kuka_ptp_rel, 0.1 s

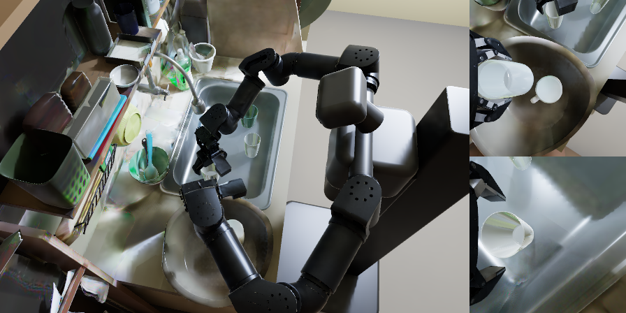R joints -73 -19 104 -75 7 13 66, 477 -49 90, -1 -1 -100, 69 72 -1, 107. L joints -74 66 -75 -113 -6 -13 -93, 405 255 307, -1 1 -100, -51 86 2, 69. Camera 237 624 1336, 11 -51 -85, -98 -21 0

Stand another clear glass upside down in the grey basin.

R: PTP_REL {A1 0.24, A2 0.27, A3 0.12, A4 0.73, A5 0.02, A6 -0.39, A7 -0.40}
L: PTP_REL {A1 0.20, A2 -0.33, A3 -0.40, A4 0.44, A5 -0.65, A6 -0.46, A7 0.14}
L: GRIP(52.4)
